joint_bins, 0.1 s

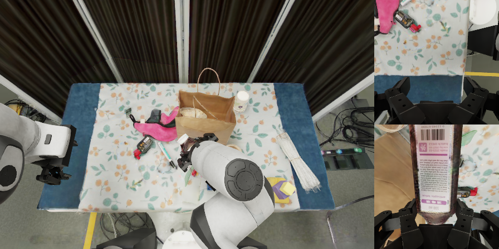R joints 37 -27 -12 -169 -13 172 127, 381 -40 240, 42 26 -87, -68 72 -11, 56. L joints 3 -39 7 -155 5 116 51, 329 307 302, 0 0 -100, -100 0 0, 85. Camera 200 -37 872, 38 1 -92, 0 -100 -2

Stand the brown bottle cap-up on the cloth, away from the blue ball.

128 120 117 125 128 121 116 135 128 128 128 128 128 128 128 255
